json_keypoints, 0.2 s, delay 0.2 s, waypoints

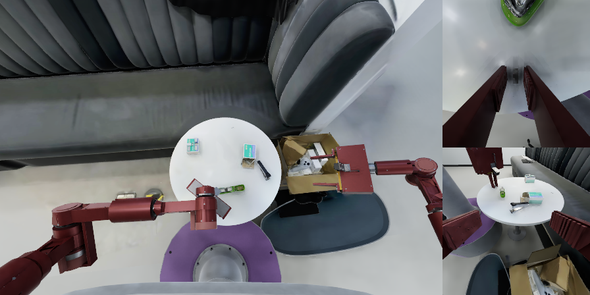R 404 -353 127, 7 88 -47, 100 -8 1, 92. L 298 42 13, -1 0 -100, -61 -79 0, 20. Base. Head 0 69. Camera 225 0 824, 36 0 -93, 0 -100 0
{"right": {"points": [396.3, -458.1, 183.3, 348.6, -348.4, 126.3, 460.3, -356.8, 126.8]}, "left": {"points": [299.1, 41.5, 132.9, 286.2, 25.9, 13.0, 310.6, 57.6, 12.9]}, "base": [0.0, 0.0, 0.000], "head": [0.001, 1.198]}

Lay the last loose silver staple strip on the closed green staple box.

{"right": {"points": [395.6, -457.5, 183.6, 349.1, -347.8, 125.8, 460.7, -356.8, 127.4]}, "left": {"points": [297.2, 41.7, 134.4, 290.4, 34.0, 14.4, 302.5, 49.9, 14.4]}, "base": [-0.5, 0.0, 0.001], "head": [0.000, 1.195]}
